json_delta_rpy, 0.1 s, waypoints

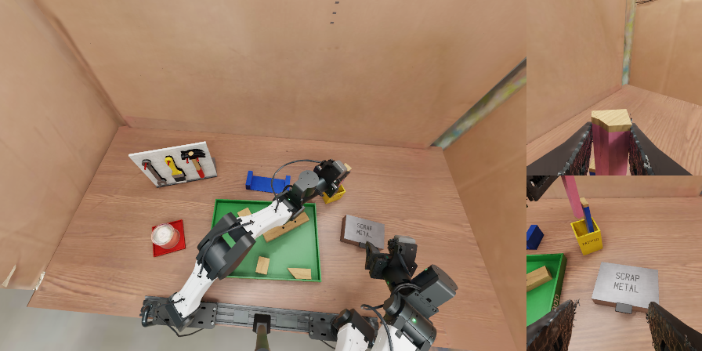R 224 -328 208, 82 -2 -57, -2 -100 0, 58. L 465 -237 230, 59 -81 -1, -81 -59 -1, 30. Camera 62 10 881, 48 3 -87, 8 -100 1

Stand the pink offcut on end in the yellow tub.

{"right": {"position": {"x": -0.3, "y": -0.9, "z": -0.2}, "rotation": {"roll": -0.1, "pitch": -0.2, "yaw": 0.4}, "grip": 0.60}, "left": {"position": {"x": 0.0, "y": -1.2, "z": -5.8}, "rotation": {"roll": 0.4, "pitch": 0.5, "yaw": -0.4}, "grip": 0.00}}
